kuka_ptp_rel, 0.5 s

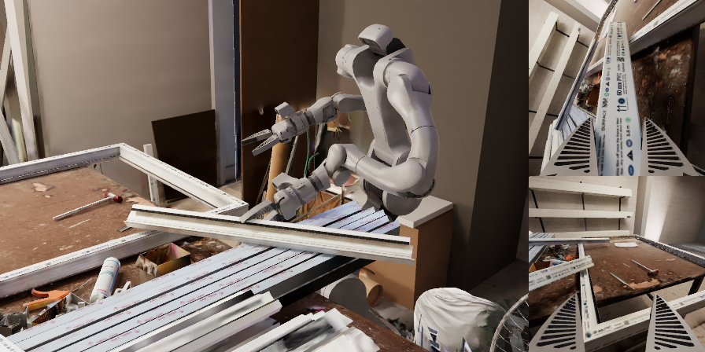R joints -142 5 9 -166 4 -25 7, 359 -263 252, 93 0 -36, 0 -100 1, 119. L joints 57 50 62 -142 -25 77 53, 501 147 127, 90 5 -44, -38 -43 -82, 81. Camera 997 1693 887, -31 -89 -34, -94 34 0

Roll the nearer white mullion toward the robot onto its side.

L: PTP_REL {A1 2.25, A2 -3.17, A3 3.61, A4 3.50, A5 12.50, A6 1.03, A7 -2.41}
L: GRIP(41.4)
